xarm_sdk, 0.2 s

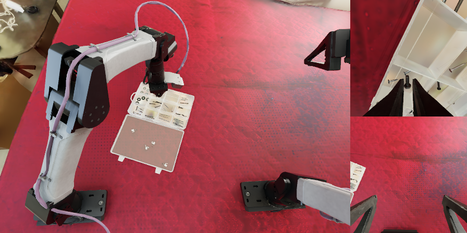R 279 -351 319, 48 0 -88, 2 -100 1, 90. L 390 50 25, -7 -1 -100, -99 -14 7, 12. Camera 50 12 562, 40 -4 -92, -5 -100 2
right.set_servo_cartesian([278.7, -350.6, 319.4, 179.5, -28.9, 1.3])
right.set_gripper_position(850)
left.set_servo_cartesian([390.5, 49.8, 25.3, 175.8, 0.1, -82.1])
left.set_gripper_position(110)

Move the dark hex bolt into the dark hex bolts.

right.set_servo_cartesian([278.7, -350.4, 319.4, 179.6, -28.9, 1.3])
left.set_servo_cartesian([390.5, 50.9, 14.0, 175.7, 0.4, -81.9])
left.set_gripper_position(101)
